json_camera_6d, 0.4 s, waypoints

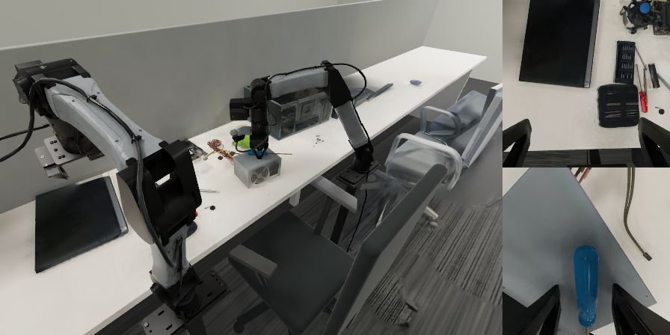R 31 -58 970, 3 79 62, 5 -62 78, 49. L -371 -7 581, -29 49 82, 75 -42 51, 98. Camera 647, 0 -79 -61
{"right": {"position": [0.031, -0.058, 0.970], "rotation": [-0.998, -0.012, 0.057, 0.053, -0.619, 0.784], "gripper": 0.049}, "left": {"position": [-0.371, -0.007, 0.581], "rotation": [-0.594, -0.766, 0.245, 0.750, -0.418, 0.513], "gripper": 0.098}}

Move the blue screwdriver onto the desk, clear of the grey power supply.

{"right": {"position": [0.019, -0.084, 0.950], "rotation": [-0.999, -0.020, 0.041, 0.044, -0.616, 0.786], "gripper": 0.050}, "left": {"position": [-0.371, -0.007, 0.581], "rotation": [-0.594, -0.766, 0.244, 0.750, -0.418, 0.513], "gripper": 0.098}}
